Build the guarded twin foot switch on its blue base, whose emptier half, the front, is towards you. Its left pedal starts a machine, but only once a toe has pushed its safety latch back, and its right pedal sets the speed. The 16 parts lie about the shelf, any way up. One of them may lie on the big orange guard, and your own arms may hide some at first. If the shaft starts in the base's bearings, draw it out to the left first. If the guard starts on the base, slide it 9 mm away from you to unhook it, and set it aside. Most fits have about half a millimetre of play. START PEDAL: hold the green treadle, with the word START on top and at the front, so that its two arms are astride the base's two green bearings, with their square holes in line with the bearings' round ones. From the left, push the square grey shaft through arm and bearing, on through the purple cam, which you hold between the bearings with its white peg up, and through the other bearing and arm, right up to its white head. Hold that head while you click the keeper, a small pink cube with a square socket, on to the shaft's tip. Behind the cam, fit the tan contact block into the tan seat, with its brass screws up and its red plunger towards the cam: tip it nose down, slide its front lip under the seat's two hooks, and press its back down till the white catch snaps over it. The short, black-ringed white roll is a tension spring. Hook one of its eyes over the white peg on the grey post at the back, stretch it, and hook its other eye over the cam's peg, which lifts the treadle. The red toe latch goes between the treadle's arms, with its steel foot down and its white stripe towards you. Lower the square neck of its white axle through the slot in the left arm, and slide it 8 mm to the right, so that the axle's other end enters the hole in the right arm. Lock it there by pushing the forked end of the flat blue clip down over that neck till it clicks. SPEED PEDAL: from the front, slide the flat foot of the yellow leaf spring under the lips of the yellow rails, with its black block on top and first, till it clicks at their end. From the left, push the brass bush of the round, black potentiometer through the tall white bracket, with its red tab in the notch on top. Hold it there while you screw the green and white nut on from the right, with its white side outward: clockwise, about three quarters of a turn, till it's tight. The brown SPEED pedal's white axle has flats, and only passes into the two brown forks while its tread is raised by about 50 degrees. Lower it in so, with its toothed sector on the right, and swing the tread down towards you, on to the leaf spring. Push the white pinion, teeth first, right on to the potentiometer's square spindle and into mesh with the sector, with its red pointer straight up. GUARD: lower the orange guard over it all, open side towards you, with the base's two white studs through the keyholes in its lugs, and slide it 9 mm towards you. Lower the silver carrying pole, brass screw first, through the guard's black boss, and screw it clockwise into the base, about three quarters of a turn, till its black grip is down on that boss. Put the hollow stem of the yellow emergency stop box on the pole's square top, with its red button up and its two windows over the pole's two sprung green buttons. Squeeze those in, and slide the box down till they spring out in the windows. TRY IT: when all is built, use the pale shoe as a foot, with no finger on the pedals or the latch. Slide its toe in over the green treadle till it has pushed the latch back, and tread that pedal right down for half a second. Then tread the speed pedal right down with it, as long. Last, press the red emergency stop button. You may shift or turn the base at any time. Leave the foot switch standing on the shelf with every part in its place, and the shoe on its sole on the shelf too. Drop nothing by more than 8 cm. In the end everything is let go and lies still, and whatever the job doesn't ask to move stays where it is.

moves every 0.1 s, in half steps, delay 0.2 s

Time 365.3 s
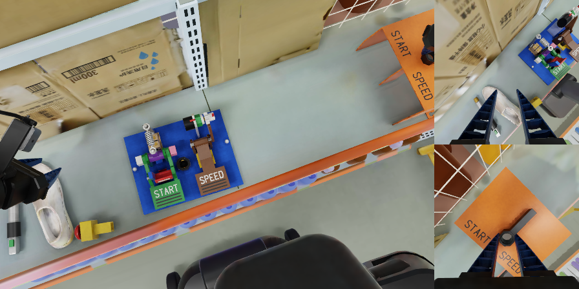C579 R627686338511596524592500460032e632610260 L423674273518591538590500457040e410607183

R501490498
R501478498
R501470503
R498474506
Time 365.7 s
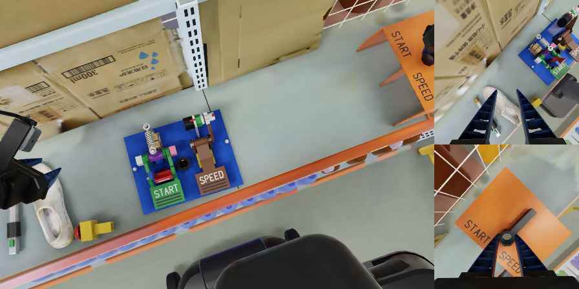C579 R628685338511597523591499459032e632610260 L423674273518591538590500457040e410607183

R499486504
R499494504
R501496503
R499496502
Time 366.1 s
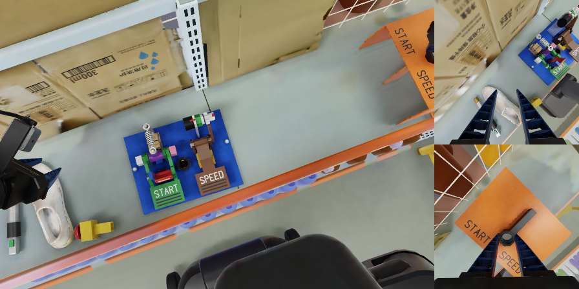C579 R628682338511597523591499459032e632610260 L423674273518591538590500457040e410607183

R499496502
R499496502
R499496504
R499496504
R499496502
R499496502
R499496502
R499496504
R499496504
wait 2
R483490501501496503490e501498498
R439466494500488508490e499494497
R387432479500478515490e499490497
R354400465501468517490e497486497
R348382442502462515490e497486497
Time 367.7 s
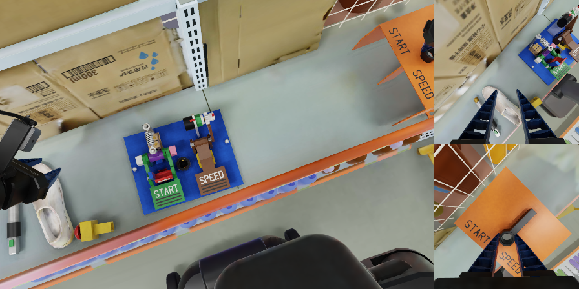C579 R616675336505597522594503466032e632609259 L423674273518591538590500457040e410607183

R365374422503458509490e497484495
R393382412506458502490e497486495
R426400414510464495490e498488493
R456426427511472493490e500492494
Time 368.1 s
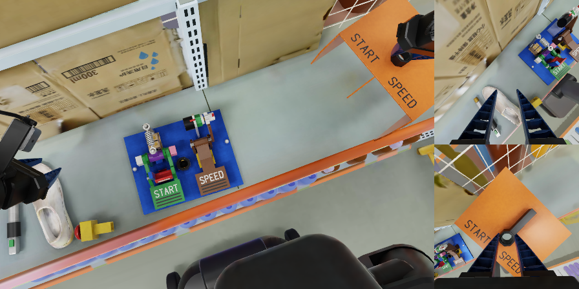C579 R592654323493597522599510489032e631606259 L423674273518591538590500457040e410607183

R477456453506482494490e501496498
R493484481503492499490e500500500
R497500497
hold
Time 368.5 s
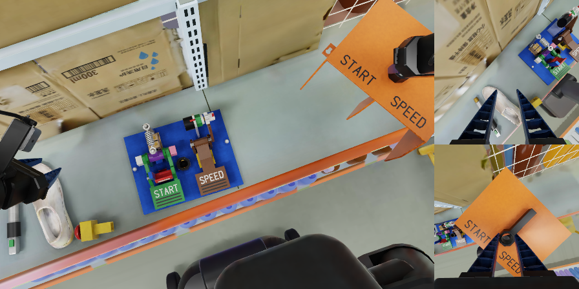C579 R584641310492596526600506507032e631604258 L423674273518591538590500457040e410607183

hold
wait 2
R475500499500494500490e492498512
R411498489501476504490e470494537
R336496468502454507490e442482559
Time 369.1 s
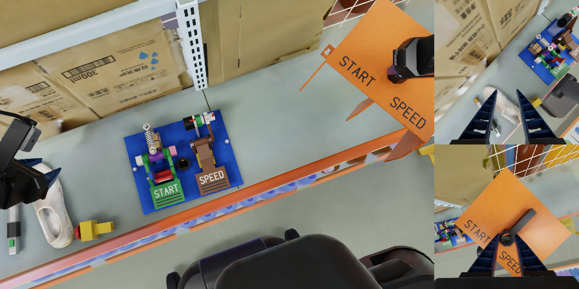C579 R583641310492596526599506508032e630604259 L423674273518591538590500457040e410607183

R299494439503442503490e418468569
R309494413505440497490e404456558
R350498409506448495490e413454538
R412502435504468495490e440466519
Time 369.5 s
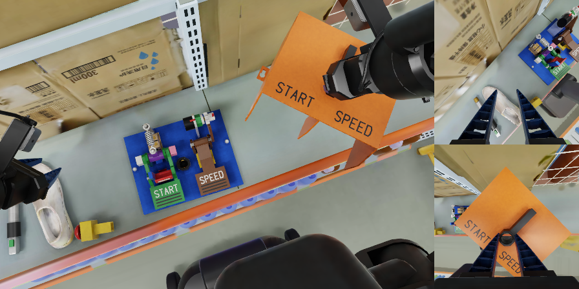C579 R551641301481596522592509538032e619600269 L423674273518591538590500457040e410607183

R467500471501488496490e473484506
R494498494
hold
hold
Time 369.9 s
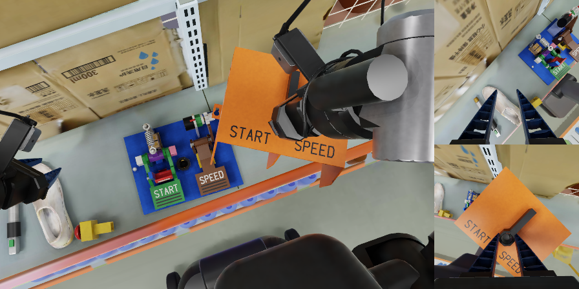C579 R535641291480596520583506556032e608595273 L423674273518591538590500457040e410607183

hold
R489500501503496499490e490498505
R459506504503488499490e463496518
R419514504503476497490e429496532
R385526500501468496490e397500541
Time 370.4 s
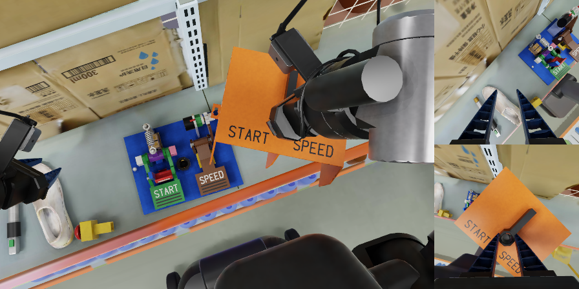C579 R533641291480596520582505557032e605595274 L423674273518591538590500457040e410607183

R361538488502462494490e376508541
R353550475502460494490e364518533
R359558460499462496490e368526521
R378558453499466496490e384530510
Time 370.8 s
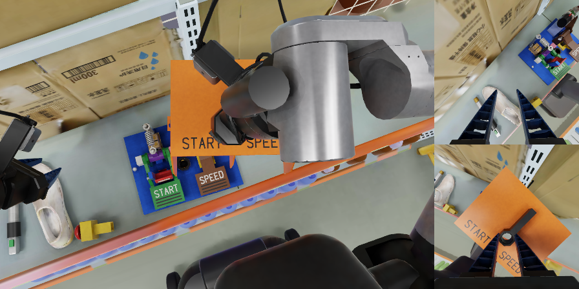C579 R509646290478596518566501575032e586595281 L423674273518591538590500457040e410607183

R405550456499472496490e405526502
R443534469499484497490e442518499
R478516489e477510499
R496504499
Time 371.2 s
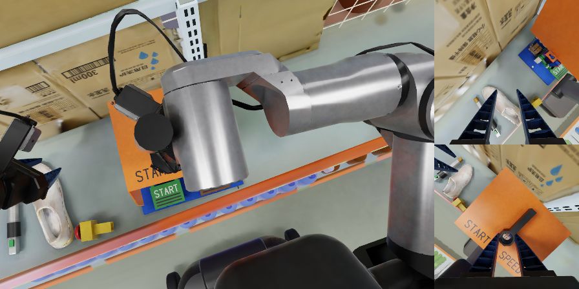C579 R487656282477596513548500588032e565600283 L423674273518591538590500457040e410607183

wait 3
R499500502
R497500503
R499512502
R500524500
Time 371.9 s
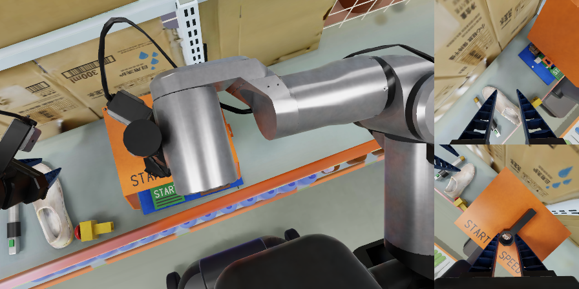C579 R485657281477596513547500588032e562601283 L423674273518591538590500457040e410607183

R502532501e496526511
R502532501e496528511
R501534496
R501532498
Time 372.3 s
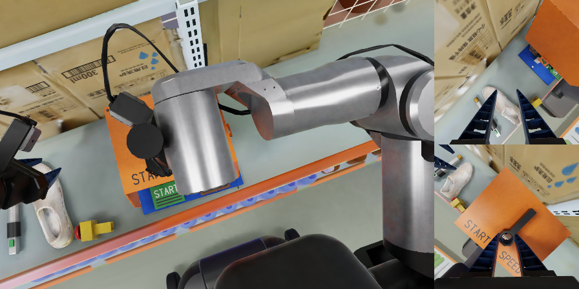C579 R485661282477596513547499588032e562603284 L423674273518591538590500457040e410607183

R500532500
R501530498
R501520498
R503518499
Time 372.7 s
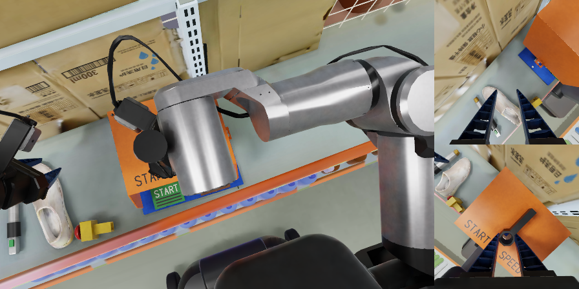C579 R484667282477596513547500588032e562607286 L423674273518591538590500457040e410607183

R500520500
R503524499
R503522499
R503520499
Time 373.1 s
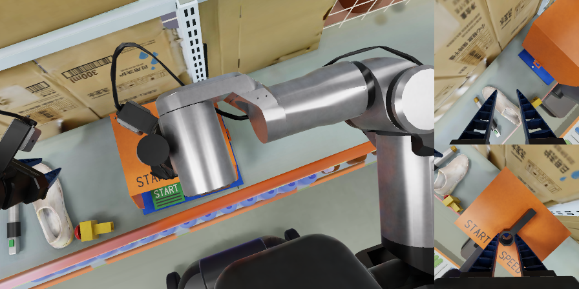C579 R484672282477596513547500588032e562609287 L423674273518591538590500457040e410607183

R500518500
R500514500
R501512498
R501512498
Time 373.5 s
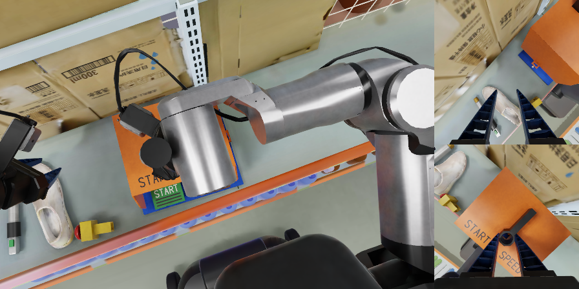C579 R485674282477596513547500588032e562610287 L423674273518591538590500457040e410607183

R501514498
R501512498
R503512499
R500512500
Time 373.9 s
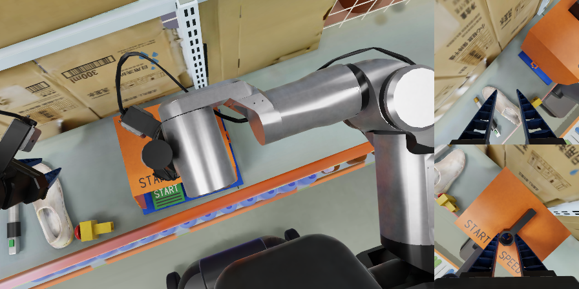C579 R484677282477596513547500588032e562611287 L423674273518591538590500457040e410607183

R500512500
R501510498
R503510499
R503512499
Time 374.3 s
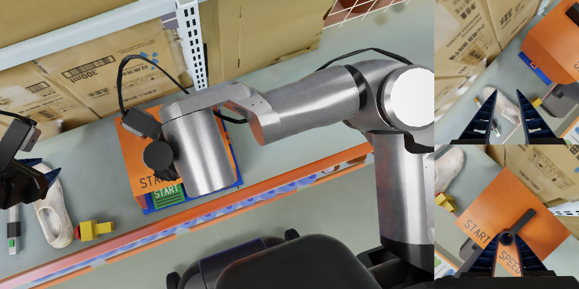C579 R484678282477596513547500588032e562612288 L423674273518591538590500457040e410607183

R500512500
R500512500
R501508498
R503506499
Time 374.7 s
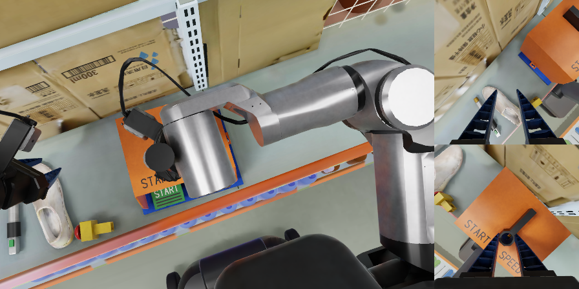C579 R484680282477596513547500588032e562613288 L423674273518591538590500457040e410607183

hold
hold
hold
hold
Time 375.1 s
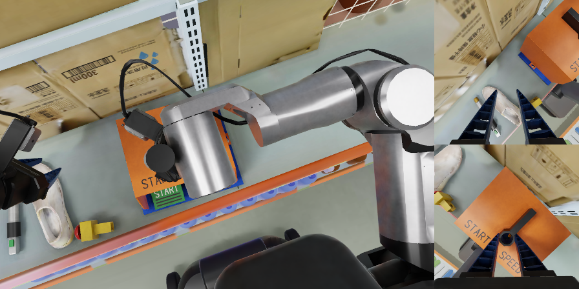C579 R485681281477596512547500588032e562614288 L423674273518591538590500457040e410607183

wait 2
R500498500
hold
R500502500
R500506500
R500508500
R500508500
R500508500
R499508497
R500510500
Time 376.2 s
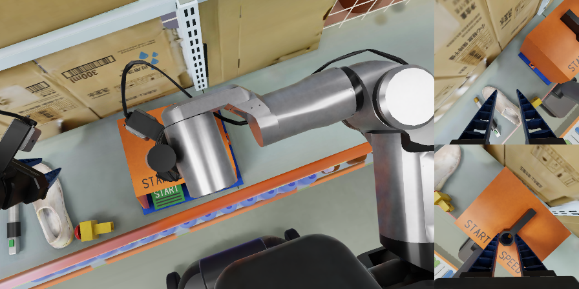C579 R485682282477596513547500588032e563614288 L423674273518591538590500457040e410607183

R500512500
R500512500
R501506498
hold
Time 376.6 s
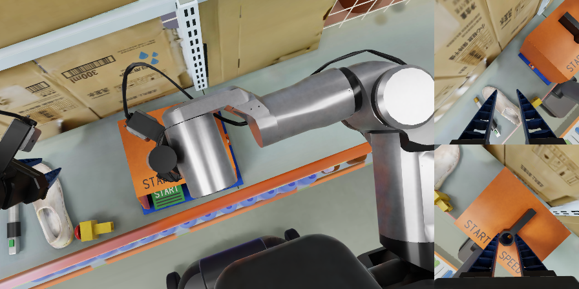C579 R485684282477596513547500588032e563615288 L423674273518591538590500457040e410607183

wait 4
R501502496
R502502492
R504502489
R504502489
R505502489
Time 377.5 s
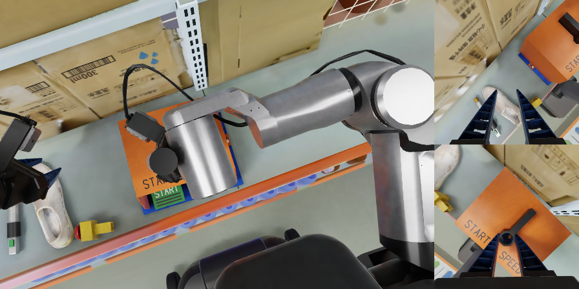C579 R485684281476596513547500588032e563615288 L423674273518591538590500457040e410607183

R506502487
R506502487
R504502493
R504502495
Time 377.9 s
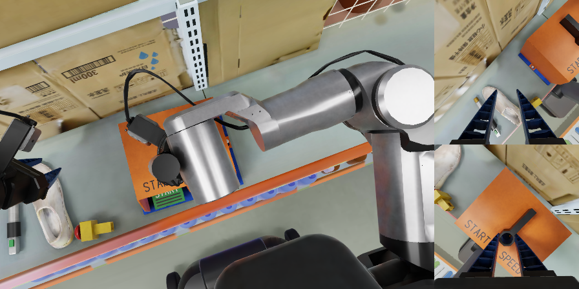C579 R485684280476596513547500588032e563615288 L423674273518591538590500457040e410607183

R504502495
R504502495
R503502497
R503502497
R503502497
R503502497
R503502497
R503500497
R503500497
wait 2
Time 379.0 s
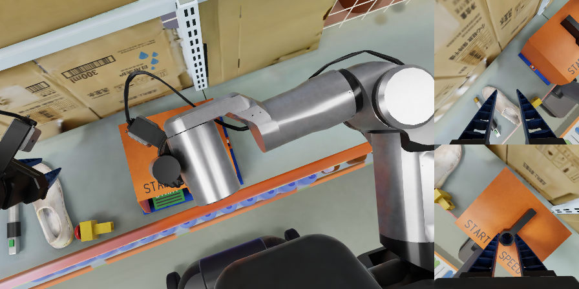C579 R485684279476596513547500588032e563615288 L423674273518591538590500457040e410607183

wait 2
R501502498
R500502500
R500502500500500500514
R500502500500500500510
R500502500500500500509
R496498505
R496498505
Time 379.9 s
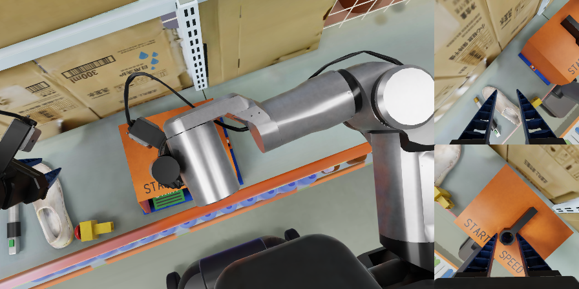C579 R486685279477597512547500588042e563615288 L423674273518591538590500457040e410607183

R496498505
R499486504
R502474501
R502466501
R502464501
R501474503
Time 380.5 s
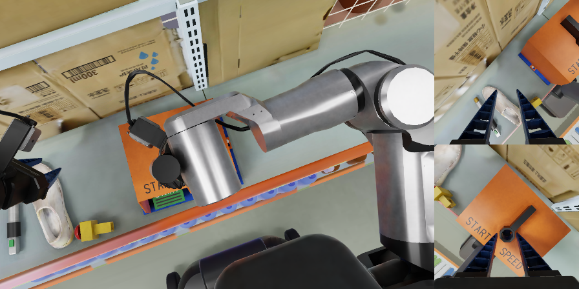C579 R487682278478597512547500588042e563614288 L423674273518591538590500457040e410607183

R497486503
R497492503
R497494503
R497494503
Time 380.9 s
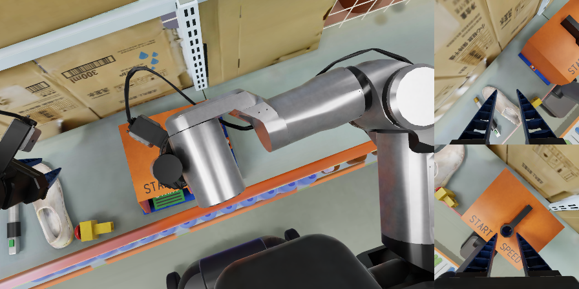C579 R487679278477597512547500588042e564612288 L423674273518591538590500457040e410607183

R496494505
R496494505
R496494505
R497494503
R495494503
R495496503
R497496503
R497496503
R497498501
R497498501
R497496503
R497496503
R497498501
R497498501
R497498501
R497496503 L498500499e501500498
R497496503 L496500499502504501500e501500498
R497498501 L494502498501508503500e501500498
R497498501 L492506498501510504500e500502500
R497498501 L493508496500514506500e500502500
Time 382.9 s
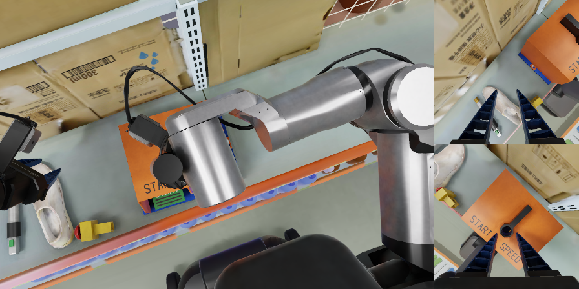C579 R487679278477597512547500588042e564612288 L422674273518591538589501454040e410607183

R497496501 L490512493500516508500e500502500
R497496501 L486512491501518511500e500502500
R497498501 L485516489500522513500e500502500
R497498503 L483516488500526513500e500502500
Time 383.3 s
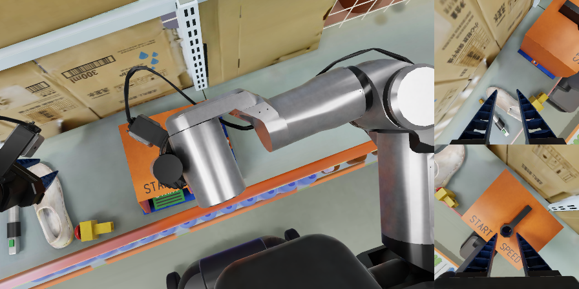C579 R487679278477597512547500588042e564612288 L421675272518591537584506446040e410607183

R497498503 L481518488498528512500e499502502
R497498501 L479520485498528512500e499502502
R497498501 L479522485498532514500e500502500
R497496501 L478522485499534516500e500502500
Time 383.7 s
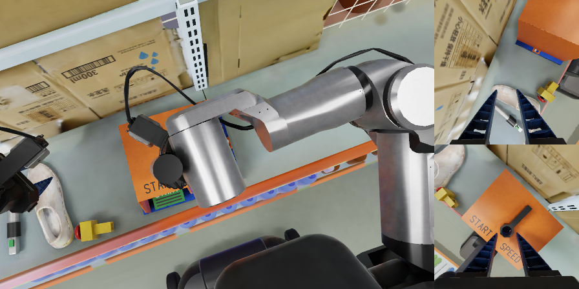C579 R487679278477597512547500588042e564612288 L417679270516593534568515428040e410607183

R497496501 L478520485499536516500e498502499
R497498503 L476520482500538515500e498504499
R497498503 L474522481498538514500e498504499
R497498501 L473522479497538516500e498502499
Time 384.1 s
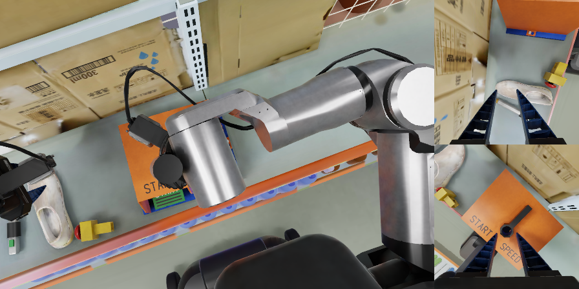C579 R487679278477597512547500588042e564612288 L412682267514594530543521412040e410608183

R497498501 L475524480497542516500e500502500
R497496501 L476524478497544516500e500502500
R497498501 L473520479497542516500e498504499
R497498503 L474520477496544513500e498504499
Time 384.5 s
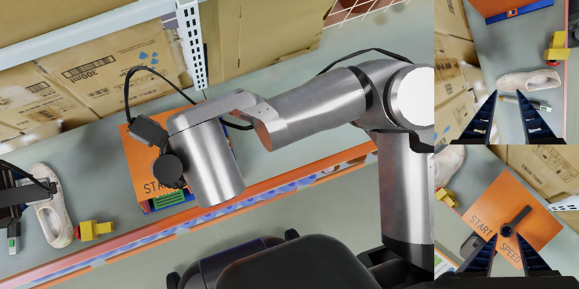C579 R487679278477597512547500588042e564612288 L408686263512596525515523404040e410608183

R497498501 L474522475494544513500e499504502
R497498501 L476522476494544513500e500502500
R497496501 L476522476494546513500e500502500
R497496501 L476522476495544511500e498502499
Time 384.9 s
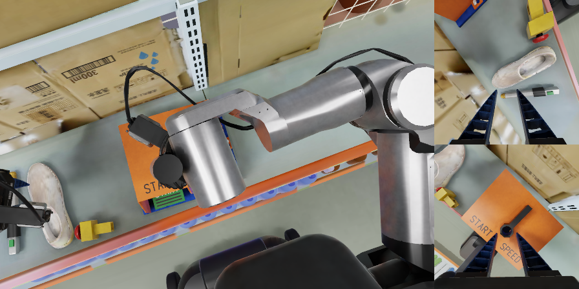C579 R487679278477597512547500588042e564612288 L403690259509598519480521404040e410609182

R497498503 L478520476495544511500e498504499
R497498503 L479522473493544510500e499504497
R497498501 L479520473493542508500e499502497
R497498501 L479518474494540506500e501502498
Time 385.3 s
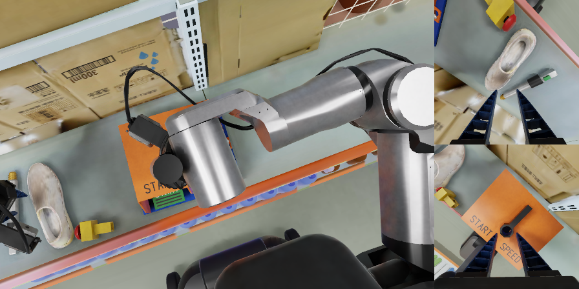C579 R487679278477597512547500588042e564612288 L398695254506599512444514418040e409610182

R497496501 L481516475494540506500e501502498
R497498501 L481516475494540506500e501502498
R497498503 L481516473494538506500e499502497
R497498501 L483516474492534506500e499502497
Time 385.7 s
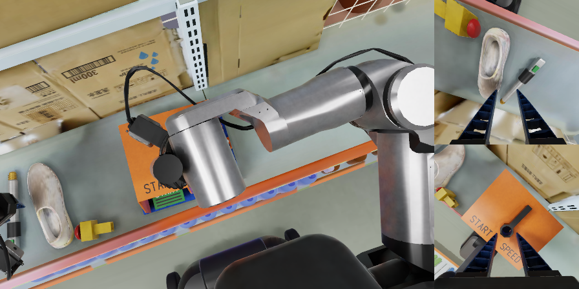C579 R487679278477597512547500588042e564612288 L394698249504600507421508440040e409610182

R497498501 L484514476492532504500e500502500
R497496501 L486514479493532502500e500502500
R497496501 L488512479495528503500e500502500
R497498503 L491512481495526503500e501502498
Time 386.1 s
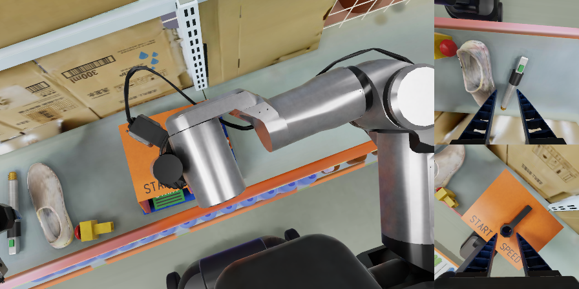C579 R487679278477597512547500588042e564612288 L390700245502600502408503461040e409610182

R497498503 L491510482495522503500e500502500
R497498501 L492508485496518501500e500502500
R497498501 L492508485496516501500e500502500
R497498501 L493508487496514501500e500502500
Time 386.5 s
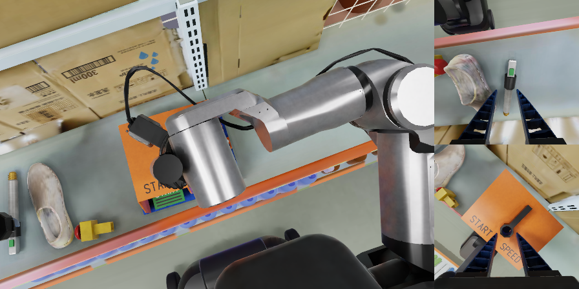C579 R487679278477597512547500588042e564612288 L389702242501600500403500476040e409611182

R497496501 L495506490496510501500e500500500
R497496501 L497504495e500500500
R497498501 Le500500500
hold
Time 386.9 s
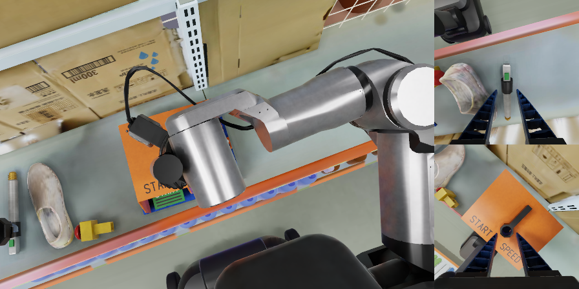C579 R487679278477597512547500588042e564612288 L388703240500600497401500484040e409611182

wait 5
L499506502502500501506
L499514504503500499506
L502520501
L503520499
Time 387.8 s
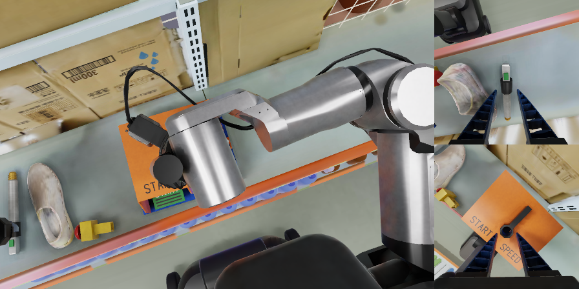C579 R487679278477596512547500588042e564612288 L388704240500600498401500485044e409611182

L503518499
L501516498
L501516498
L501514498
